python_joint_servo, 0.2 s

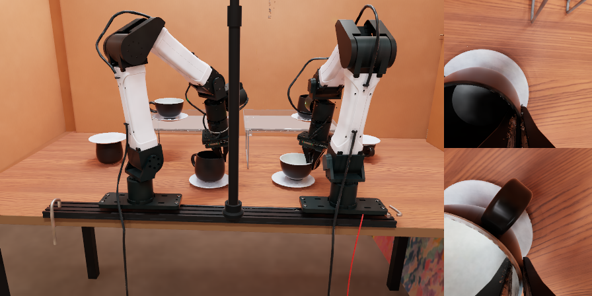R joints 6 77 41 -51 -6 35, 206 -213 69, 5 11 -99, -49 -86 -12, 7. L joints -47 83 48 -38 -7 -48, 214 52 84, 28 -12 -95, 2 -99 13, 7. Camera -806 8 443, 95 5 -31, 5 -100 0
right.servo_j([0.102, 1.347, 0.713, -0.883, -0.110, 0.610])
right.gripper.move(0.007)
left.servo_j([-0.824, 1.453, 0.830, -0.662, -0.126, -0.838])
left.gripper.move(0.007)

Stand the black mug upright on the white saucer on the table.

right.servo_j([0.100, 1.349, 0.714, -0.881, -0.117, 0.599])
right.gripper.move(0.000)
left.servo_j([-0.828, 1.452, 0.831, -0.658, -0.141, -0.836])
left.gripper.move(0.000)
